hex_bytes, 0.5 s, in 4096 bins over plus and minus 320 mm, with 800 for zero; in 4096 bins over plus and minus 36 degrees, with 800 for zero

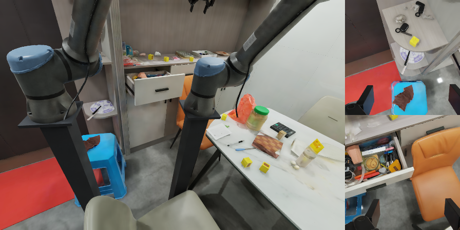R 144 -12 1033, -11 90 42, 97 0 26, 78. L -567 -51 840, -11 86 49, 97 -1 23, 87. Camera 620, 6 57 82, 99 -11 0

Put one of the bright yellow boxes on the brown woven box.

A0D7A6ABB8CE663606513800800800800800800009
